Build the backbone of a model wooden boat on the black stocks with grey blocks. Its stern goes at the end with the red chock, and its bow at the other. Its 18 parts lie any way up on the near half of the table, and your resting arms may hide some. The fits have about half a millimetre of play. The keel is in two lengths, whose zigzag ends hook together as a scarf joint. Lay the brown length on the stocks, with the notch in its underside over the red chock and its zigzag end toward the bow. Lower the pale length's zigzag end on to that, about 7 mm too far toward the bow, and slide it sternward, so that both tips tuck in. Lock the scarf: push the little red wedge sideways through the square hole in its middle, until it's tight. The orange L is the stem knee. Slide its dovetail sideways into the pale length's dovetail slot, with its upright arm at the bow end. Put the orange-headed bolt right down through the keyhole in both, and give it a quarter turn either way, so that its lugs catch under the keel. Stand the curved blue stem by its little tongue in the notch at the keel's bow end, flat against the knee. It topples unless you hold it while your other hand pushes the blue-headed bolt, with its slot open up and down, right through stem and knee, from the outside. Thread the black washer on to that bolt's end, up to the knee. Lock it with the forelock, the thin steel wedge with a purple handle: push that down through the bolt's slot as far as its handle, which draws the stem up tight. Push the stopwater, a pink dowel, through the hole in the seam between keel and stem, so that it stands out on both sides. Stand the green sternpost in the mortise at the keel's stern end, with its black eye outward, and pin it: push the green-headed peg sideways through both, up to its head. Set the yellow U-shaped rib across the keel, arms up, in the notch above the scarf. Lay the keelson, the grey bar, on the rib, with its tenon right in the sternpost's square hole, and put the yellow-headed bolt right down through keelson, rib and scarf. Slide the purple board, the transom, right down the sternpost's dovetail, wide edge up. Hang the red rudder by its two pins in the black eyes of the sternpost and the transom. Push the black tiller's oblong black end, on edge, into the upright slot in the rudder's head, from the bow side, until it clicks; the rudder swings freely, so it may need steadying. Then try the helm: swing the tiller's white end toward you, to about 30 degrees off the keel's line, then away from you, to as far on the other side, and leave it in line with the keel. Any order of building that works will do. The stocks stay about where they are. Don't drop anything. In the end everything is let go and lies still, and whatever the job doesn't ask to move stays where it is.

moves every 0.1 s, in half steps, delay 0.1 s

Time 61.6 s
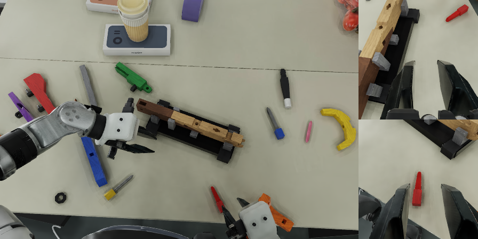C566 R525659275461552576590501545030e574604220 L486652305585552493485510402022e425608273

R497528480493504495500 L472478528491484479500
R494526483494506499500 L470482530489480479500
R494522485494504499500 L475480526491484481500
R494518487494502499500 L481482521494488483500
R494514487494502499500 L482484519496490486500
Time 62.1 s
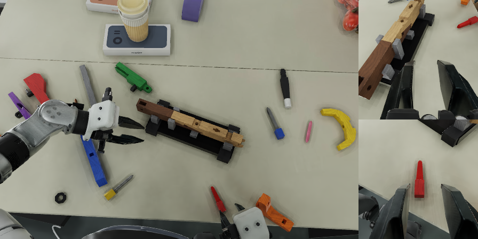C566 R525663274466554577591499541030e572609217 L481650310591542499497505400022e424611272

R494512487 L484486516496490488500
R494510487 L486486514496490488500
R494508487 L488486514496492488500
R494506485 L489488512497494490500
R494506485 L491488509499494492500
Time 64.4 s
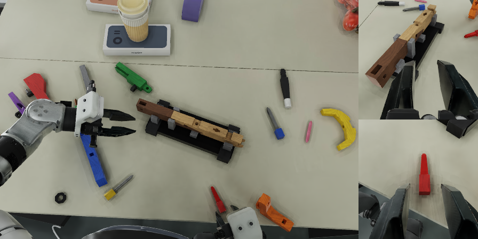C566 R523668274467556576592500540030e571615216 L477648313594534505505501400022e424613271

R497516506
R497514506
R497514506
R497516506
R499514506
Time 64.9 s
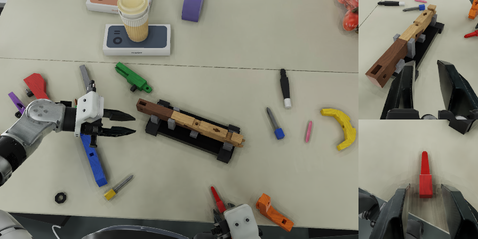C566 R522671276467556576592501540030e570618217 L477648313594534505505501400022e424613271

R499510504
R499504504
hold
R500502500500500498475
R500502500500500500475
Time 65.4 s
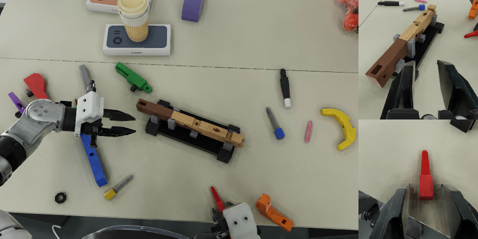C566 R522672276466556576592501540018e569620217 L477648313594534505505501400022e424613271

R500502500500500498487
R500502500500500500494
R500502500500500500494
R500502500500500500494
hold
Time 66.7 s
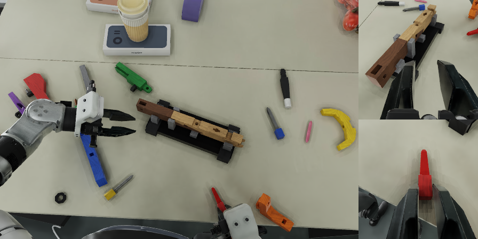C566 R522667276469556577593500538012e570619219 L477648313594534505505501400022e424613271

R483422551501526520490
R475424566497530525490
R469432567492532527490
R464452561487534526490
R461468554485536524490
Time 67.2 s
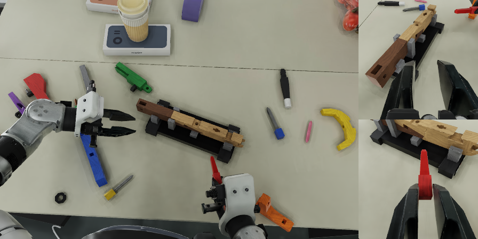C566 R517652291479552583598515516012e566627228 L477648313594534505505501400022e424613271

R460492546486538518490
R459510540489540512490
R461526536495542505490
R463530535504544499490
R479520523505530495490
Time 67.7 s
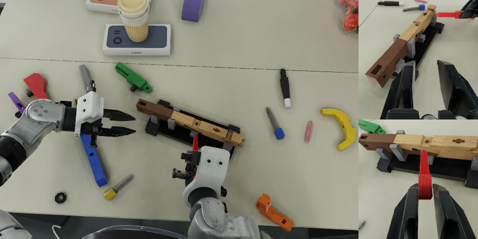C566 R506654300497556583596525486012e548642240 L477648313594534505505501400022e424613271

R481516521507524495490
R482518519508520497490e439518484
R472516520510520501490e431518479
R488508514508514499490e462508491 Le498498498
R494502517510512497490
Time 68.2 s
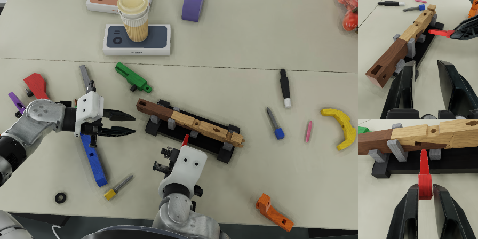C566 R501659303512553584594522473012e535647239 L477648313594534505505501400022e424613271

R493498509506506501490e491500507 Le498498498
R487500510506506503490
R489494508506504503490e495498509 Le498498498
R487496508506504503490
R491494505505502503490e498498512 Le498498498
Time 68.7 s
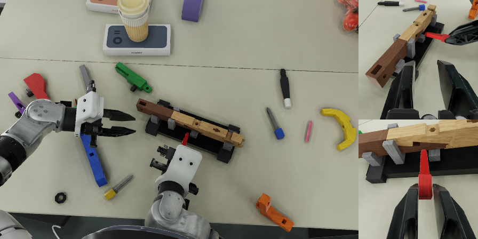C566 R500661304516551584593521469012e532647240 L477648313594534505505501400022e424613271

R489498508505504503490
R487496508507506505490
R488500512505506505490
R488498514507506505490
R491496511505504503490e494498513 Le498498498
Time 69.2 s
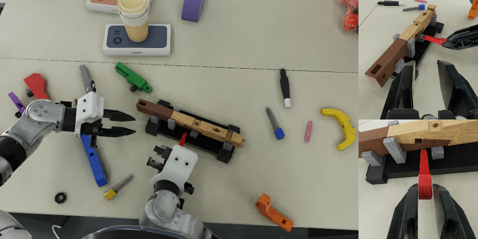C566 R499663305519551584592521466012e530646241 L477648313594534505505501400022e424613271

R491490511507504505490
R493490507505500503490
R492494503
R492490503
R492490503
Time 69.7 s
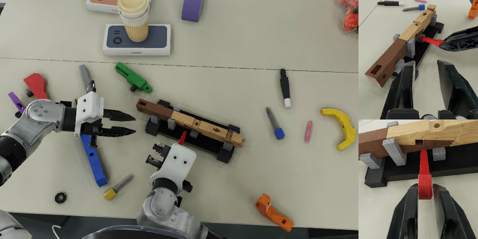C566 R499663306521550584591522465012e530646242 L477648313594534505505501400022e424613271

R492492501
R494494501
R496496501
hold
hold
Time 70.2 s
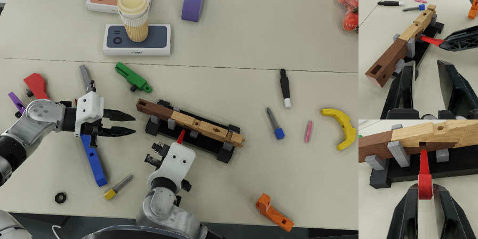C566 R498662307519549585591523466012e530646243 L477648313594534505505501400022e424613271

hold
R501498504
R503498506
R505500509
R507500509
R508502511e495502495
R509502509e495502495
R510502511
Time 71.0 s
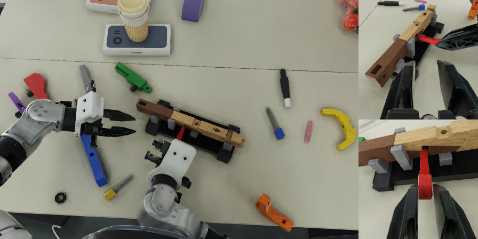C566 R498662308518550585591525466012e529646243 L477648313594534505505501400022e424613271

R512500512
R510500515
R510500515
R511502519
R511502523
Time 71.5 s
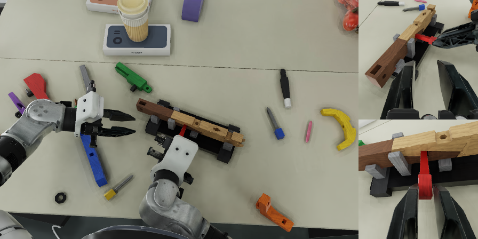C566 R500662311519549585591524466012e529646244 L477648313594534505505501400022e424613271

R514502526e492500503
R511502525e492500499
R511500523
R508500515
R508498513
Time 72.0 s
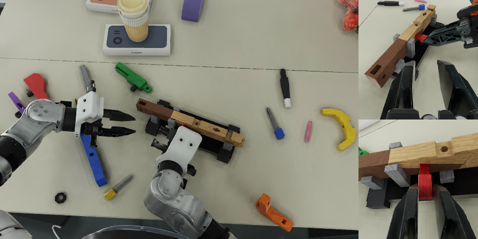C566 R501662315519550585591524465012e528646245 L477648313594534505505501400022e424613271

R508498515
R506500511
R506500511
R504500512
R503500510
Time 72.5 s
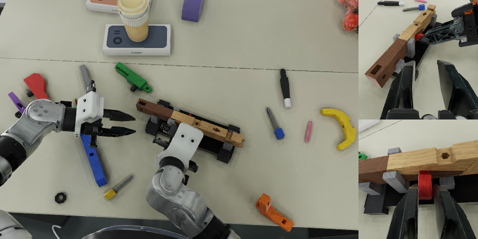C566 R502662317520550584591524465012e528645246 L477648313594534505505501400022e424613271

R503500508
R503498508
R503498508
R503498508
R503498508
R503498508
R503498508
R503498508
R503498508
R503498508
R503498508
R503498508
R503500504502500500514
R500500502500500500511
R502498502500500500508
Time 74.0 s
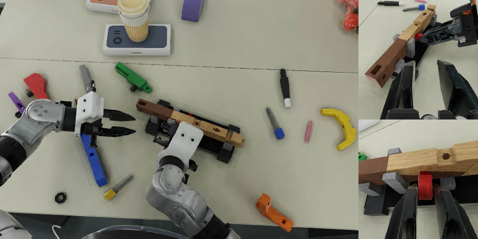C566 R502662317519550585591524465022e528645246 L477648313594534505505501400022e424612271

hold
R503488492 L502500500501502504500
R503478481 L506500501501504508500
R502470473499498496500 L518504501500510518500
R500470470499496494500 L528508500501512524500
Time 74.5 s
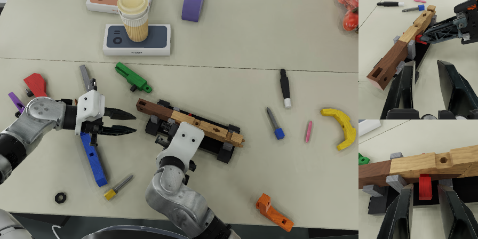C566 R502658315520549585590524465022e529645245 L478647314593537503502502400022e426611273

R507470475503486490500 L545512504502516530505
R515472478506476487500 L557516504503518534505
R528470482506466485500e553502476 L570516507503522538505
R534466483506460485500e563496477 L570518507504520542500
R547462489506458485500 L572520508504520544500
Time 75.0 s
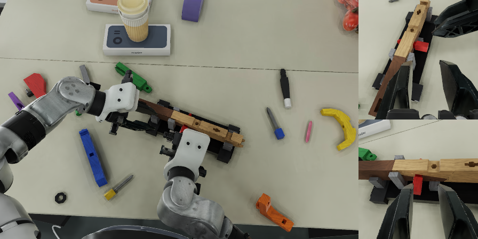C566 R506652310508545589597517483022e539644243 L492647315581557490485505401028e434607280

R553462493504456483500 L570522511504520544500
R550464493500456486500 L568524513504520542500
R550464495498456488500 L560524514504518542500
R550466497495456491500 L550524511505514538500
R550466499493456491500 L538524513507512533500
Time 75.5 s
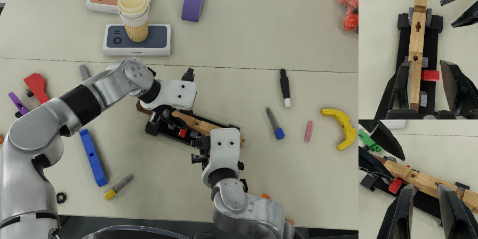C566 R517646308483546587598505517022e558635241 L510650316560577481467502406028e452604289

R549468503489458493500 L524522511505508524500
R547472506487462494500 L516520510504506518500
R535480507492476497500 L501510510504502512500
R533484508488478498500 L503508504503504508500
R532484510486476500500 L501506504503502508500
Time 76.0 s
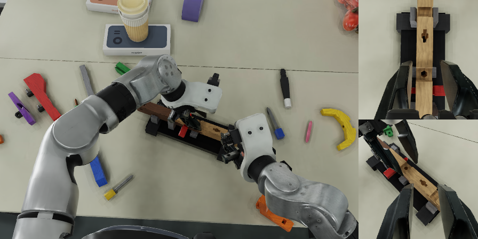C566 R523642307460554574590505544022e570621242 L513654317551584480464499407028e463605290

R536486511488482498500 L504506499503504506500
R530490512484482502500 L500504502503502506500
R530490516480478501500 L498500502
R528494514484486500500
R526504511480488503500
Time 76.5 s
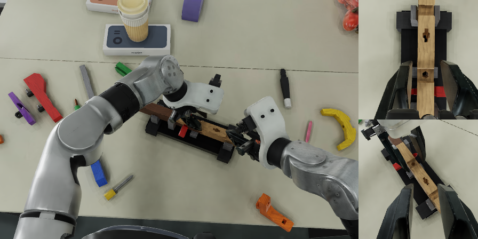C566 R526639309446561557579513560022e571614246 L514655317549585480463499407028e465605290

R517504510479486509500
R520500515479486511500
R520504513480490513500
R522500511485496510500
R523494509491500507500
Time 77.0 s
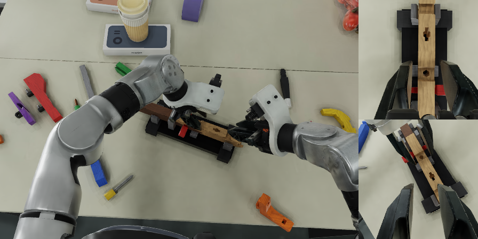C566 R526641309434564540569530566022e570611251 L514655317548585480462500407028e465605290

R525490509497502505500
R524486511501502504500
R522484513504504501500
R520484513504506501500
R518484512506506499500
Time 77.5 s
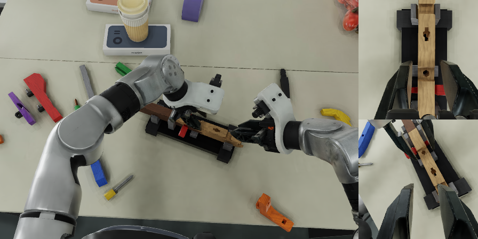C566 R527642309431563535566534567022e570610252 L514655317548585480462500407028e465605290

R518484512506506499500
R516484512506506499500
R512486511504506501500
R507490507
R505494503
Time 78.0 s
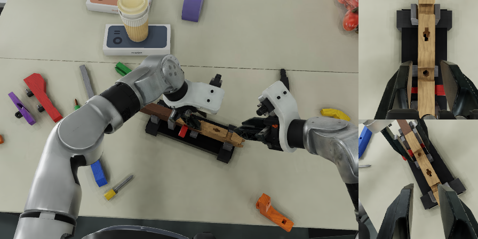C566 R529640310432563539568533566022e570610252 L514655317548585480462500407028e465605290

R502498502
hold
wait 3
L504510497
L507518495
L506516497
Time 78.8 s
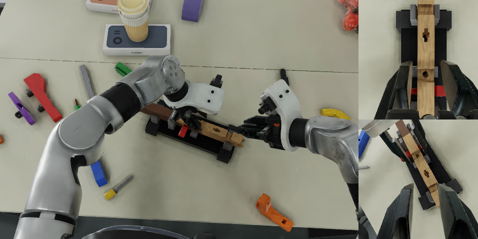C566 R530640310433563539568532565022e570610252 L515655316547586479461499408028e465605289

L504518499
L504518501
L506520501
L504516501
L504518501
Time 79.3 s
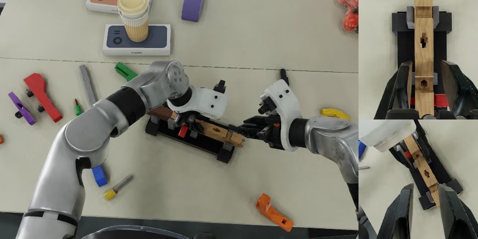C566 R530640310433563539568533565022e570610252 L516658315547586479461499408028e467607289

L504518501
L504516501
L502512502
L498510502
L498508502
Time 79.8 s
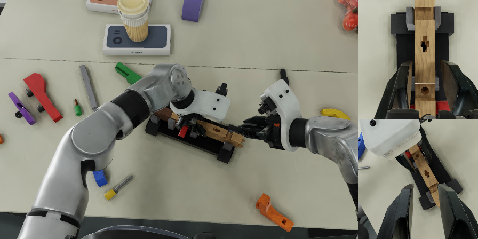C566 R530640310433563539568533565022e570610252 L517660315547586479461499408028e469608289

L498506502500498500480
L498506502500498500480
L498506498498500500489
L498506498498500500490
L498506498498500500490
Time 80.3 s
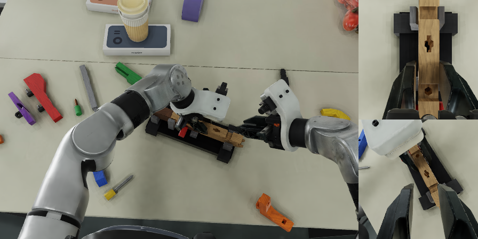C566 R530640310433563539568533565022e570610252 L517660316548585481462500408020e469608289

L498506498500500500490
L498504498
L498504498
L496504499
L498504498
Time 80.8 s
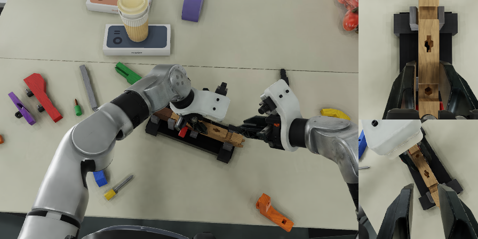C566 R530640310433563539568533565022e570610252 L517660316549585481462501408020e468608289

L498504498
L498504500
hold
hold
hold
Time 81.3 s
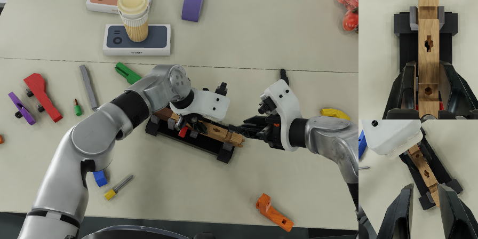C566 R530640310433563539568533565022e570610252 L517660316549585481462501408020e468608289

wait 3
L498504498
L497504496
L495504493
L495504493498498502490
L495504491
L492504489496496503490
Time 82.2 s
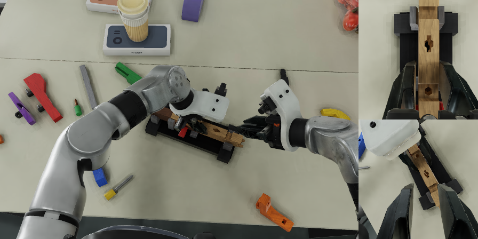C566 R530640310433563539568533565022e570610252 L517660316549585482462503407020e466608289

L492504485
L490504483494496503490
L487504482492496503490
L489504479492498503490
L489504479492498503490
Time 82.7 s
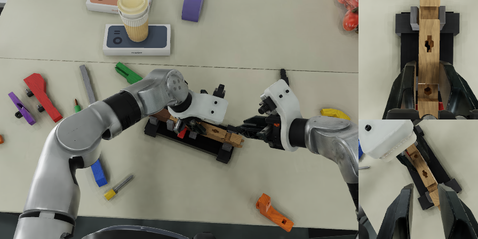C566 R530640310433563539568533565022e570610252 L516660315550585486465505407020e463607289

L489506477492498503490
L489506475490498503490
L489506475490498503490
L490504475490498503490
L491506477490500503490
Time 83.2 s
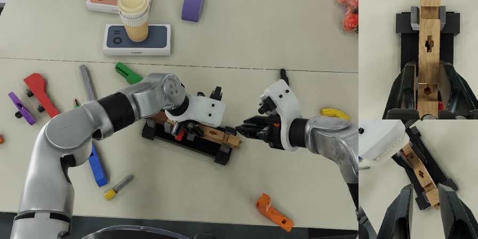C566 R530640310433563539568533565022e570610252 L515660314551585488467506406020e460606290

L493506479490500503490
L495506480490502503490
L495504480490502503490
L495504480490502503490
L495506480490502503490
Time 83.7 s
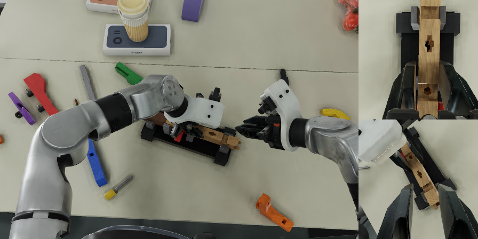C566 R530640310433563539568533565022e570610252 L515660314550586488468506405020e459605290

L495506480490502501490
L496504482490502501490
L496504482490502501490
L496506482488502504490
L495506480488502504490
L496506482490502501490
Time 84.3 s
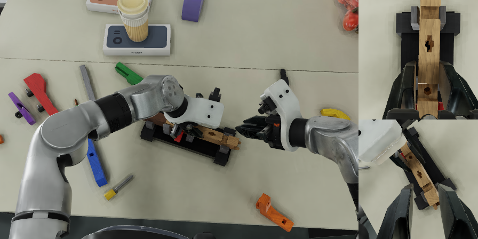C566 R530640310433563539568533565022e570610252 L515660314550586488468506405020e458605290

L498504482490502501490
L496504482490502501490
L495506476490502501490
L494506471490502501490
L495506466490500503490
L495506464488500504490
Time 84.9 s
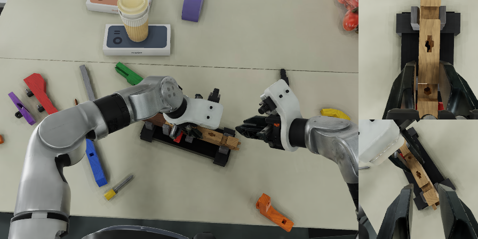C566 R530640310433563539568533565022e570610252 L514660313551585489469507405020e458605290

L497506466488502504490
L500506470488504502490
L500506472488504502490
L500506472488504502490
L502506471488506502490
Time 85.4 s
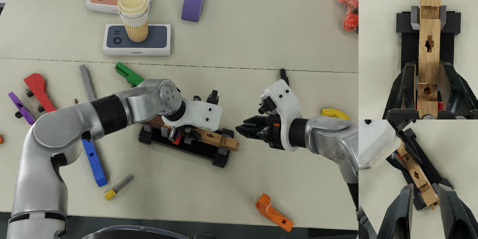C566 R530640310433563539568533565022e570610252 L514660313550586491470507405020e456605290

L502506471488506502490
L500506472488506502490
L500506474488504502490
L502506471488506502490
L500506472488506502490
L500506472488506502490
L500506472488506502490
L502506471488506502490
R501500496503498504500 L500506472488506502514
R505502493507498505500 L500506472488506502511
R513504480514498510500 L502506473488504502507
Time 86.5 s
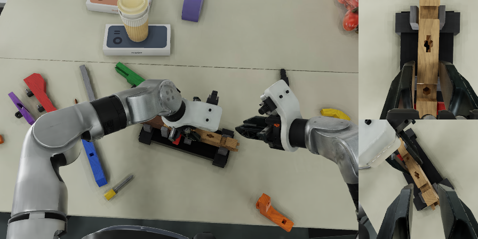C566 R530641310431561539567534566022e571610249 L513661311549586489470505405032e456605290

R520502473520498513500 L503502481492504499500
R530502455526498515508 L498490484492504499500
R533498447532496514508 L494480485492504499500
R528490456530496510505 L490478485492504501500
R525486460531496508500 L489470491
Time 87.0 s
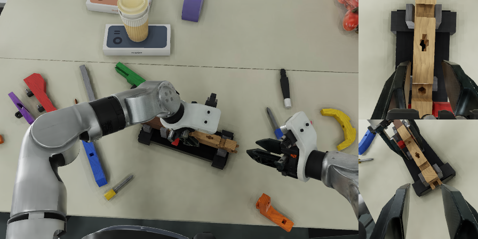C566 R537645299426549546565533569030e574611234 L512660310549586486469502405032e455604289

R532496453531496504500 L490464499
R540506440530496500500 L488458502
R540502442529494494500 L480454501
R542506442527494490500 L472452500
R538512442523494489500 L467452496
